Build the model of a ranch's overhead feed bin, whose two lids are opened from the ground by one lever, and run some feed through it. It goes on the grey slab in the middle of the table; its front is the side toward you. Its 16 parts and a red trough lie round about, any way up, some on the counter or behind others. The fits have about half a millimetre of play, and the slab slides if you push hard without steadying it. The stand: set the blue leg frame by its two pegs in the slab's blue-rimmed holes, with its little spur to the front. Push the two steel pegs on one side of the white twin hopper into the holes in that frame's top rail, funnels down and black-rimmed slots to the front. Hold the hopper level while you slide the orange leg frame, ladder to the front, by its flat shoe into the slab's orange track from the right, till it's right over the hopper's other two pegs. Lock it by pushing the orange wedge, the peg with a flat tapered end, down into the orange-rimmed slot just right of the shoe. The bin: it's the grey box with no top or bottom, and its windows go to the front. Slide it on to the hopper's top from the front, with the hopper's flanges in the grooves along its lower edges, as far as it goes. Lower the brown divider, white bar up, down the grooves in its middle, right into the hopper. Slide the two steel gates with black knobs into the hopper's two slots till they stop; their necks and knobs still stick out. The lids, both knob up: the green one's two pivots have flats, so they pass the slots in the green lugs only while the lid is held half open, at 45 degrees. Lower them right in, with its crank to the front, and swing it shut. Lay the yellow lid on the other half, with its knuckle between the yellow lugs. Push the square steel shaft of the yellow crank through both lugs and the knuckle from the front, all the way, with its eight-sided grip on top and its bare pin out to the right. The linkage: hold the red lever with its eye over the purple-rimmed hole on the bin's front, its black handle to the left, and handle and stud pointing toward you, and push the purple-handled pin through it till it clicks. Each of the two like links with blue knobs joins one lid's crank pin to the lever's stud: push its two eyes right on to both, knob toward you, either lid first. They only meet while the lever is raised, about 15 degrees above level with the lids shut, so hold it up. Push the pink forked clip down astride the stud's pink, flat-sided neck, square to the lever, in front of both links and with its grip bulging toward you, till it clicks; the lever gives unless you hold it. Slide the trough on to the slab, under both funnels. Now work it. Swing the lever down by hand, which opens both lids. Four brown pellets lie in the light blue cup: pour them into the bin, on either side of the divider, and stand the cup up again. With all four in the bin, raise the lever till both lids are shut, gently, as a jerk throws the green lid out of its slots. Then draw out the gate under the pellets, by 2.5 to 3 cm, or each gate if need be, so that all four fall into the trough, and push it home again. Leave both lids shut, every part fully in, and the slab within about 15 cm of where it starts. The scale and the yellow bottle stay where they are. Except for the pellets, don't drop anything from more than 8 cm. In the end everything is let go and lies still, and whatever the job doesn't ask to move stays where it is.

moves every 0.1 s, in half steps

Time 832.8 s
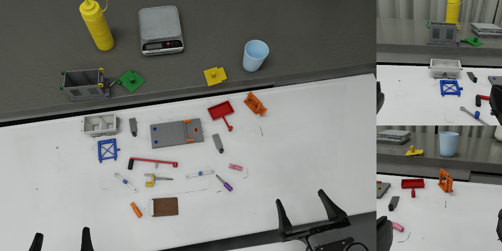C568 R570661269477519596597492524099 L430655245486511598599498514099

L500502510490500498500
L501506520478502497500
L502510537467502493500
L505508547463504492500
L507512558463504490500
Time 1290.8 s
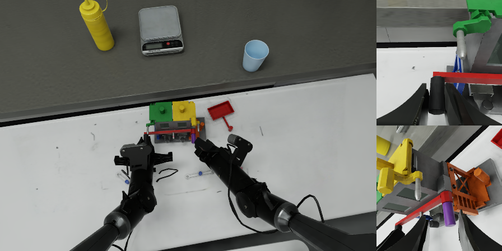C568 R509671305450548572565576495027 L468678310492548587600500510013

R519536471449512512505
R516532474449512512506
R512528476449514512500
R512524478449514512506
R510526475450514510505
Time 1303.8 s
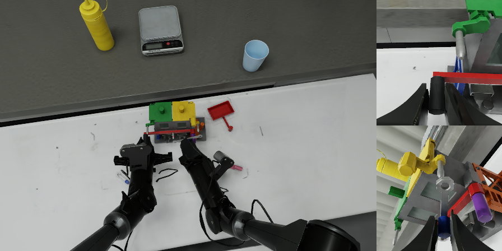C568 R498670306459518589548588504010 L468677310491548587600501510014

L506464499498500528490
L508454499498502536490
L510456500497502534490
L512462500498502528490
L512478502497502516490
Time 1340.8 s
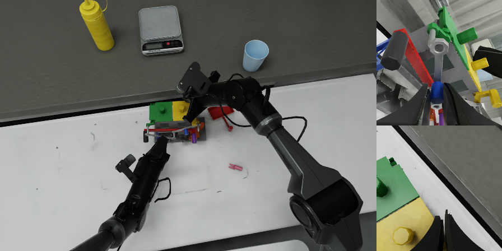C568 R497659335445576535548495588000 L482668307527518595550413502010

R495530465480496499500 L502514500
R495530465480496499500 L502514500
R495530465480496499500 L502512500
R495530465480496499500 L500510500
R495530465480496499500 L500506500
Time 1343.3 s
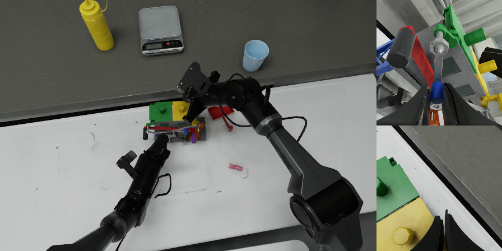C568 R497659335445576535548495588000 L482670310527519594551414502010

R495530465480496499500 L501500504
R495530465480496499500
R495530465480496499500
R495530465480496499500
R495530465480496499500
R495530465480496499500
R495530465480496499500
R495530465480496499500
R495530465480496499500
R495530465480496499500
R495530465480496499500 L500500502
R495530465480496499500 L499500504
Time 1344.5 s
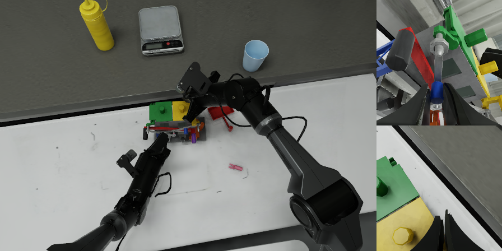C568 R497659335445576535548495588000 L482670311527519594551414503010

R495530465480496499500 L499498506
R495530465480496499500 L501498506500500498490
R495530465480496499500 L501498508
R495530465480496499500 L501498508498502498490
R495530465480496499500 L501498506
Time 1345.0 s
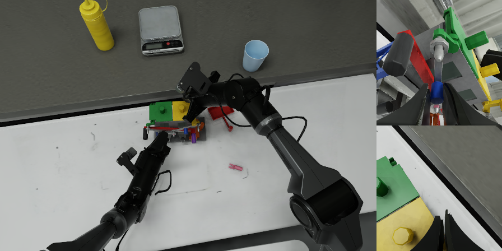C568 R497659335445576535548495588000 L482670312527520594551414503010

R495530465480496499500 L501498506
R495530465480496499500 L501498504
R495530465480496499500 L501498504
R495530465480496499500
R495530465480496499500
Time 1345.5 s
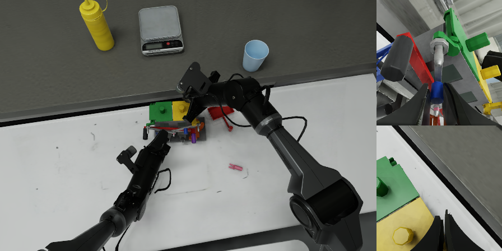C568 R497659335445576535548495588000 L482670313528520594551414503010

R495530465480496499500
R495530465480496499500
R495530465480496499500
R495530465480496499500
R495530465480496499500
R495530465480496499500
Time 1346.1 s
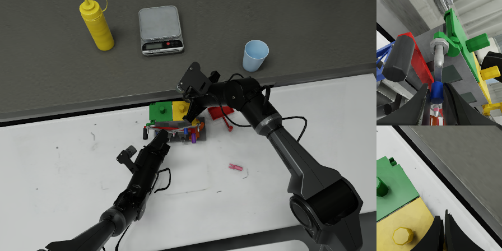C568 R497659335445576535548495588000 L482670313528520594550414503010

R493518468484498501500 L500498500502500498514
R493508470485498504500 L500498500502498498510
R490488474489498504500 L498496489502500500507
R487466478493498507500 L495494479
R499452469487506508514 L492492464
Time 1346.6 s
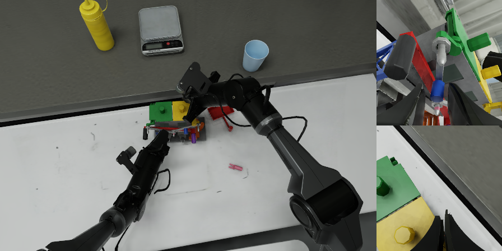C568 R497659334446577533548496588002 L482670312528520594550414503020

R510440461482512509507 L487490453
R521434457479524515508 L482476448503502509508
R530428454479532517500 L474468449505506517508
R534440453477538519510 L473462455508510528515
R536454455473540518508 L474468459508514538512
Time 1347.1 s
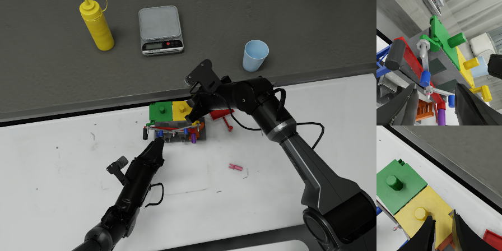C568 R502651328448578534563509577016 L479663303531518593557418497036

R535470459473542518511 L475474464507516544517
R533478461473542518508 L477478466507518546512
R530488464473542518511 L479484468507518546517
R527492468475542518508 L480486471505518545512
R527498472477542519511 L480488473505516545516
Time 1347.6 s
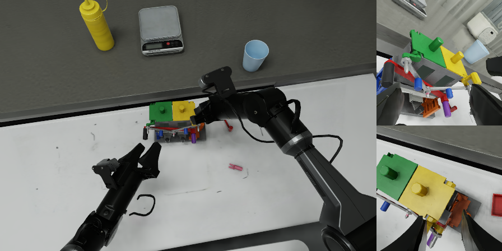C568 R509651322452581535581525553033 L475655298538520590576438482064

R526500474477542519508 L480490473505516545511
R524502476477542519511 L480492473505516545516
R524502476477544517508 L480492474505516543512
R524502476475544516505 L480492474505516543517
R524504476475544516500 L479492476506514541512
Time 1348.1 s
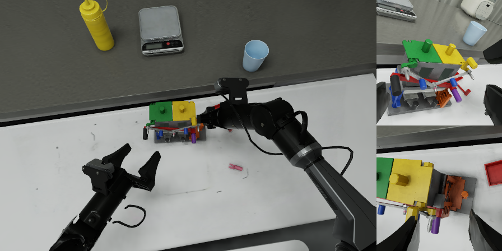C568 R515654317457583536590537523046 L472649292544526586587465466092

R522506475475542516500 L479490480504512537509
R524506476475542516500 L478488484503510535500
R524508477475542514500 L476488486501508531500
R524508477475542514500 L476490486500506528500
R524510477475542514500 L472492487498502524500
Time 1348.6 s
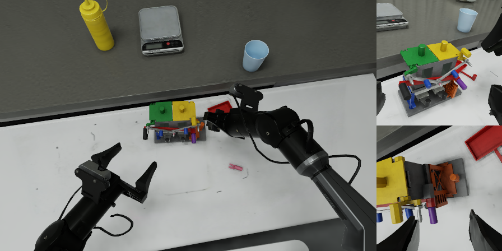C568 R520657313460585534589545490046 L470643288548530583588490453098

R524510477475542514500 L469494489498500524500
R524512477475542514500 L467496493497496520500
R524512476475542514500 L468498497495494515500
R526514476475544514500 L471504503495490507500
R526514476474544512500 L476508510494488501500
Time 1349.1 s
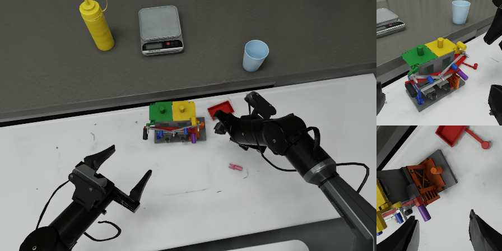C568 R525660309463587533577548458046 L468640284549534580585503447098

R524516476474542512500 L477510515494486497500
R524516476474542512500 L477510517495484495500
R527520472472542512500 L475510518495484495500
R527520472470542511500 L475512518493484495500
R527522470470542511500 L477512517494484497500
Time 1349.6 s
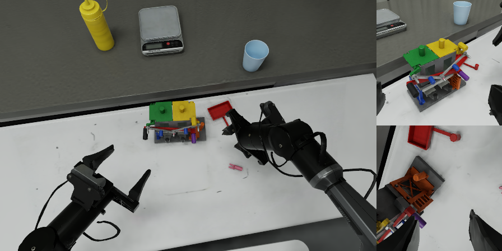C568 R530662307466589531557546432046 L467640284548534581586502449098

R526524466468540513500 L482512513494488497500
R526526464468540513500 L488510510496492499500
R524526463468540513500 L495508505
R522530465468542513500 L500504502
R520532465468542513500
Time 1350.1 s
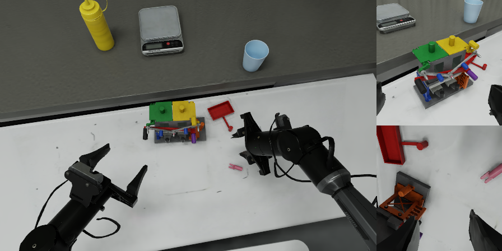C568 R535666303468591527532537413046 L465641286544536583588500453098

R518538466466542513500
R515540468465542515500
R515542470467542515500
R515546470467542515500
R515548470467542515500
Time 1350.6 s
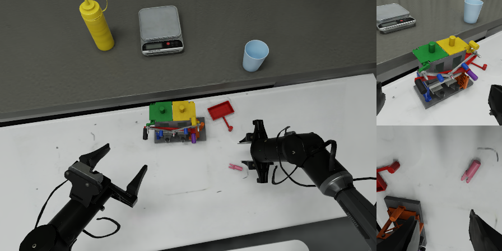C568 R540673299467592522503524403046 L465641286544536583588500453098

R515550468465542515500
R515550468468538513500
R511548467470534511500
R509544469472528510500
R504536472474520508500
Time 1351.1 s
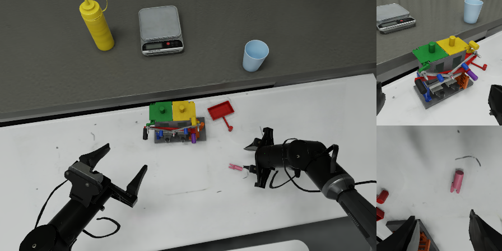C568 R544679297466592520480513403046 L465641286544536583588500453098

R502534474476516508500
R502534474479514507500
R502534472479512507500
R501534470477512506500
R501534470477512506500
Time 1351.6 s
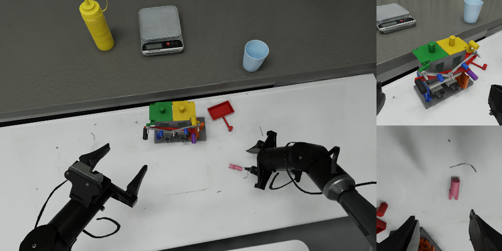C568 R545682296465592519472509404046 L465641286544536583588500453098

R499532471477510506500
R498528473479508505500
R496524475481506505500
R494520475483504505500
R494520475483502505500
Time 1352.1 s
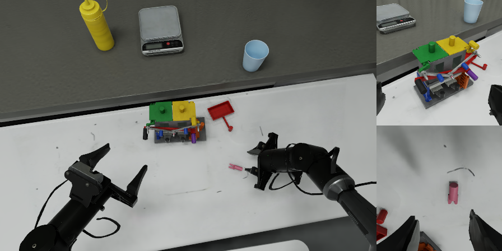C568 R546683295465592519469507405046 L465641286544536583588500453098

R492520474483502503500
R492518474483502503500
R494516477483500503500
R495510481488500502500
R496506487492500501500
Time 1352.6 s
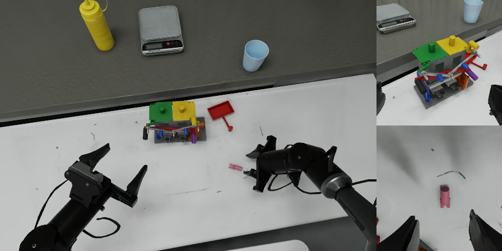C568 R545685293464592514468501405046 L465641286544536583588500453098

R499500494
hold
hold
hold
hold
hold
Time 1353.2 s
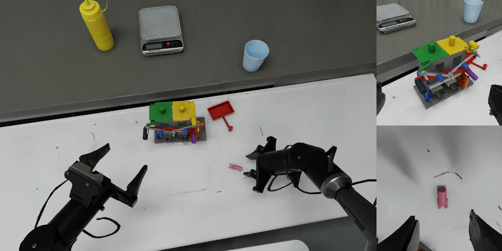C568 R545686293464592512467500406046 L465641286544536583588500453098

R494516501500496500487
R487532504500494500487
R485544506502494500493
R484544510
R491530509
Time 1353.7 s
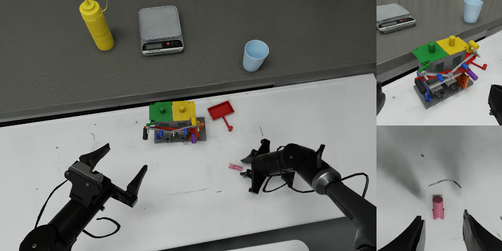C568 R543692292464593510470498405034 L465641286544536583588500453098

R492524509
R493522507
R493522507
R495514505
R495512505
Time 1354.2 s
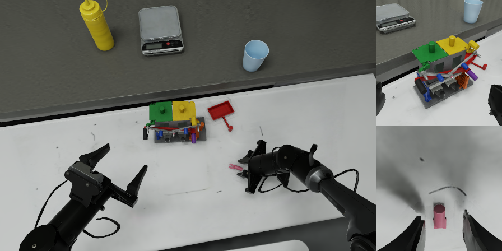C568 R542696293464593510470498405034 L465641286544536583588500453098

R495512505
R495514505
R495514505
R495514503
R497508504
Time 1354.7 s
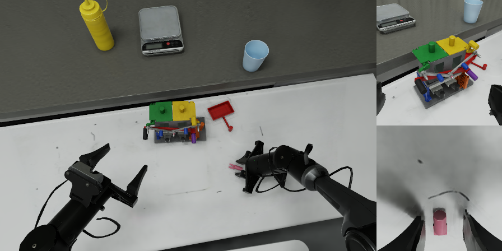C568 R541699293463593510470499405034 L465641286544536583588500453098

R500504502
hold
hold
hold
R502500502502498500466
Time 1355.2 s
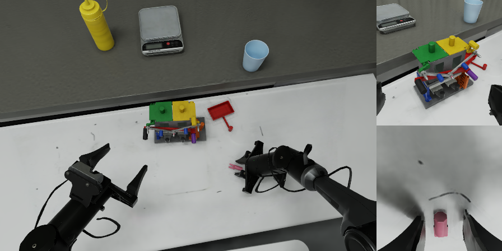C568 R540699294463592511470499405027 L465641286544536583588500453098

R502500502502498500466
R500500502502500500481
R502500502500500500490
R502500500500500500490
R502500500500500500490
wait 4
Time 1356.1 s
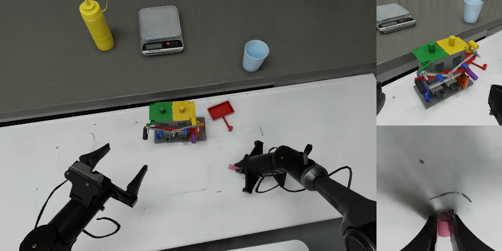C568 R540699294463592511470500404011 L465641286544536583588500453098

R500488500 L504500523503496507489
R500478500 L509498548506492513489
R498464502 L508496566507486519479
R495450503504498501490 L502494573508482524484
R483446505516488503490 L501494569504480527478
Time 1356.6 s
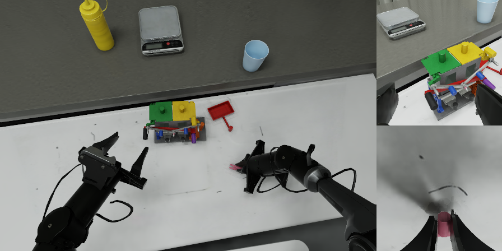C568 R541696293464592511470500405011 L467641297534537586591511460068

R470450507526480504490 L502492563499482530485
R460454508534472503490 L505490558493484529478
R456458507538470502490 L506488554492488527484
R456460507542470501490 L509490548486494524478
R458460508542470501490 L511490544480498523484
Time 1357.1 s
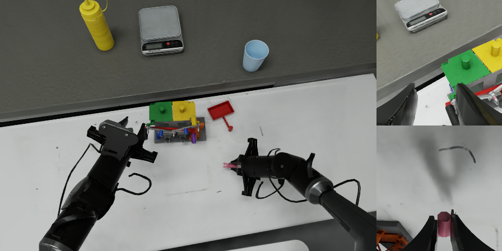C568 R534689293459589522489519403011 L467643309515551585592523469031

R462460510545472499490 L515490543479504519478
R464460512545472499490 L517488543477508515484
R465462515545472497490 L520488542478516511480
R465460515545472495490 L520488542479520507487
R465460515548474493490 L517488543482526501500
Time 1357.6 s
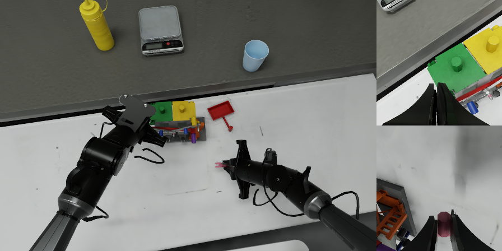C568 R528685293455583534507541409011 L473647317516570570589521459000

R467458515548474491490 L515486545484530497500
R469458517548476489490 L515486545489536492500
R469458517549476488490 L515484545492540489500
R469456517549476486490 L516492541494540485500
R469456517549476486490 L514498537497540483500
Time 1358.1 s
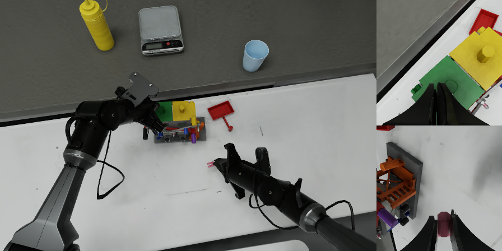C568 R521681293453575547529563428011 L478655327538579548575504434000

R471454520549478484490 L510506524500532486500
R471452520552478482490 L506508515504522488500
R471450520552478480490 L503500507507512493500
R468448521552480478490 L500496502509504495500
R470446522552482476490 L497506495504502499500
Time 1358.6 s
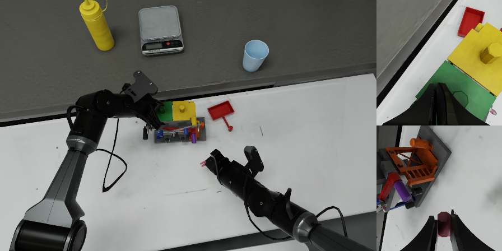C568 R516677293453567557548574452011 L480660330548577541566499425000

R472446522552484476490 L493514491500500500500
R470446524551484474490 L492522485493500503500
R466444523551484474490 L491530482491500505500
R464444523549484471490 L489530482491500505500
R464442523549486469490 L489528482491500503500
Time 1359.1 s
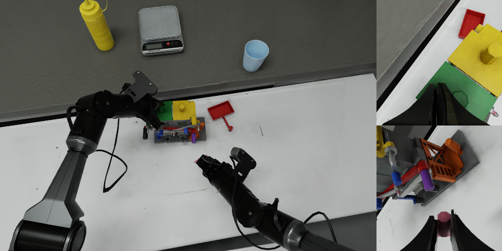C568 R511672294457560568566572479011 L480660330549577542566500425000

R462442524549488469490 L489528482491500503500
R461442526550490467490 L489528482491500505500
R460442532548494467490 L490528484491500505500
R458440536548496467490 L490528484491500503500
R455440541546498465490 L488528484491500503500
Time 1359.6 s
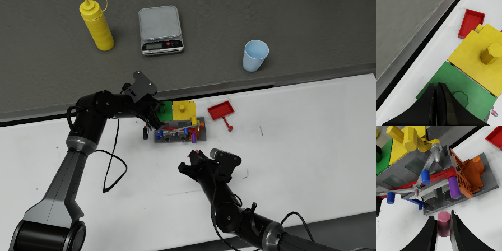C568 R504669297465553578582557499011 L480660330549577542566500425000

R452438545546500465490 L488528484491500505500
R450440547544502463490 L488528484491500505500
R452442545540504464490 L490528484491500503500
R466444535534504475490 L488528484491500503500
R473448532530504478490 L488528484491500505500
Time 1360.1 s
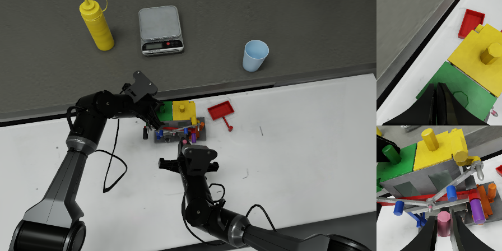C568 R496667304478547586594535505011 L480660330549577542566500425000

R475450530529504480490 L490528484491500505500
R476450524527502484490 L490528484491500503500
R478450523525502486490 L488528484491500503500
R480448521524502490490 L488528484491500505500
R481446519523500494490 L490528484491500505500
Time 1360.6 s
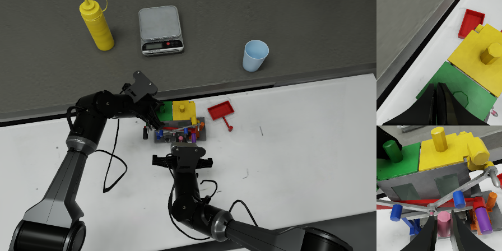C568 R494669307486545588597523504011 L480660330549577542566500425000

R485446520521500497490 L490528484491500503500
R486446524520500499490 L488528484491500503500
R486446526520500501490 L488528484491500505500
R490444527520498501490 L488528484491500505500
R493442521520498503490 L490528484491500503500
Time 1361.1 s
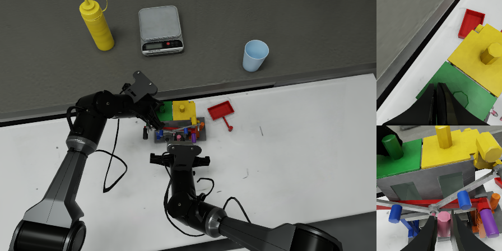C568 R493671309488545588598521503011 L480660330549577542566500425000

R491438517520498503490 L488528484491500503500
R490438515520498503490 L488528484491500505500
R490438515520496503490 L490528484491500505500
R490438515520496503490 L490528484491500503500
R492444513518498503490 L488528484491500503500
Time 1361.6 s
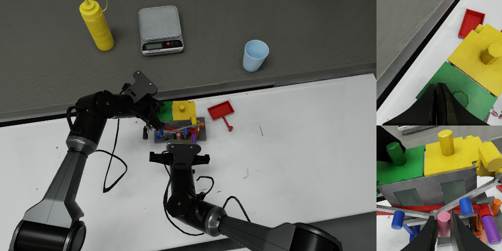C568 R492669310487542590598520504011 L480660330549577542566500425000

R494454509516498503490 L488528484491500505500
R497468506510498502490 L490528484491500505500
R498482502 L490528484491500503500
R498494500 L488528484491500503500
L488528484491500505500
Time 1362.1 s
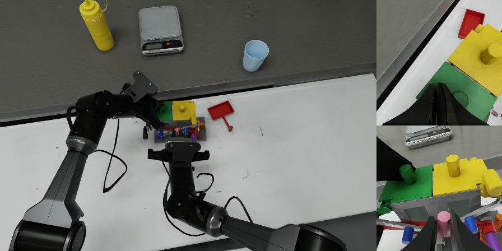C568 R491664311486537592598521506011 L480660330549577542566500425000

L490528484491500505500
L490528484491500503500
R498502500 L488528484491500503500
R498504502502500502490 L488528484491500505500
R497504504504500503490 L490528484491500505500
R497506506504498503490 L490528484491500503500
R497514506 L488528484491500503500
R499522504 L488528484491500505500
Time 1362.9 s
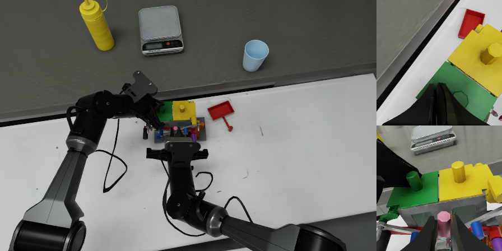C568 R490662311484534593597524508011 L480660330549577542566500425000

R502528502 L490528484491500505500
R504530503 L490528484491500503500
R504526501 L488528484491500503500
R506524501 L488528484491500505500
R506522501 L490528484491500505500
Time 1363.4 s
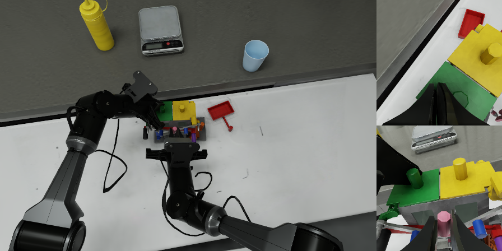C568 R489663312483534593597524509011 L480660330549577542566500425000

R506522501 L490528484491500503500
R506522501 L488528484491500503500
R506520501 L488528484491500505500
R506514501 L490528484491500505500
R504506501 L490528484491500503500
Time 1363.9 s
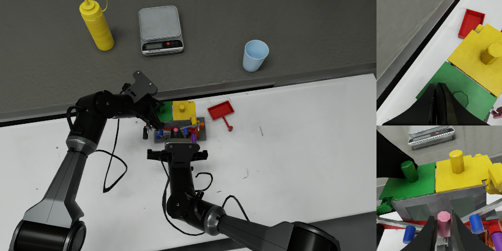C568 R490666312484535592597522508011 L480660330549577542566500425000

L488528484491500503500
L488528484491500505500
L490528484491500505500
R500502500 L490528484491500503500
L488528484491500503500
R500504500 L488528484491500505500
R498506500 L490528484491500505500
R498506500 L490528484491500503500
R498506500 L488528484491500503500
R498504500 L488528484491500505500
